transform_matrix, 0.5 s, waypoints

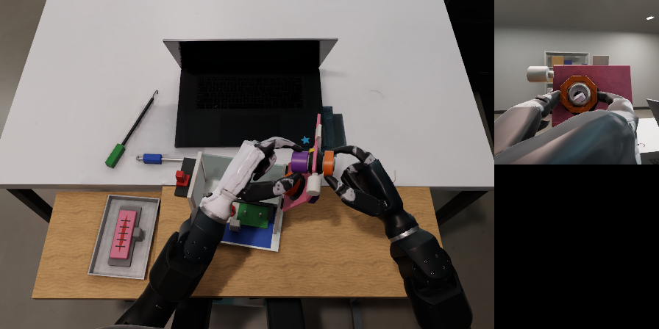R 450 -126 293, 6 94 34, 100 -7 0, 40, tips 11 88 164, 11 149 178, -5 101 117, -19 108 113, -38 117 110. L 457 -71 285, 12 -99 -1, 70 7 71, 33, tips 10 100 159, 11 158 162, 26 112 111, 34 109 111, 57 108 108. Camera 133 -19 880, 47 4 -88, 9 -100 0
right matrix: -0.024 0.998 0.062 0.450 -0.338 -0.067 0.939 -0.126 0.941 0.001 0.339 0.293; gripper: 0.040; thumb: 0.011 0.088 0.164; index: 0.011 0.149 0.178; middle: -0.005 0.101 0.117; ring: -0.019 0.108 0.113; little: -0.038 0.117 0.110
left matrix: 0.706 0.698 0.118 0.457 0.094 0.073 -0.993 -0.071 -0.702 0.712 -0.014 0.285; gripper: 0.033; thumb: 0.010 0.100 0.159; index: 0.011 0.158 0.162; middle: 0.026 0.112 0.111; ring: 0.034 0.109 0.111; little: 0.057 0.108 0.108

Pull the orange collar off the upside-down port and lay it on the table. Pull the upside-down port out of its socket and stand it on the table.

right matrix: -0.031 0.997 0.070 0.450 -0.337 -0.077 0.938 -0.148 0.941 0.005 0.339 0.298; gripper: 0.000
left matrix: 0.707 0.696 0.123 0.458 0.095 0.079 -0.992 -0.065 -0.701 0.714 -0.011 0.284; gripper: 0.000
